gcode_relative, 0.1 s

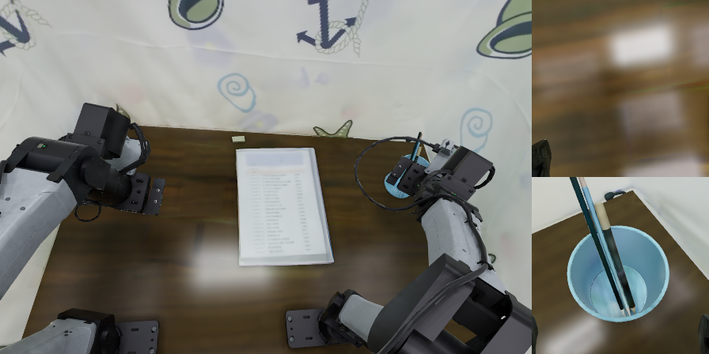R 295 -460 134, 61 -41 -68, -55 -84 1, 98. L 255 176 143, 26 -5 -96, -18 -98 0, 97. Camera -3 -5 706, 47 -14 -87, -7 -99 12

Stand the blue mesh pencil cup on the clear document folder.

T2 G91 G1 X-0.4 Y0.0 Z0.4 A0.0 B0.0 C0.0 S98.0
